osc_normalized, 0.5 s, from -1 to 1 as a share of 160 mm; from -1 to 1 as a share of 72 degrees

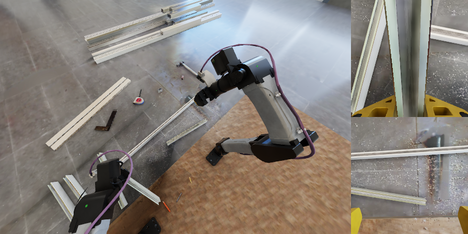R 269 -361 314, 44 -1 -90, -3 -100 0, 92. L 284 193 155, 38 11 -92, 23 -97 -2, 18. Camera 128 -32 729, 32 -30 -90, -68 -74 0

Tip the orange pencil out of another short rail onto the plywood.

[0.000, 0.000, 0.000, 0.000, 0.000, 0.000, -0.99, 0.195, 0.269, 0.075, -0.021, 0.075, -0.019, 1.00]
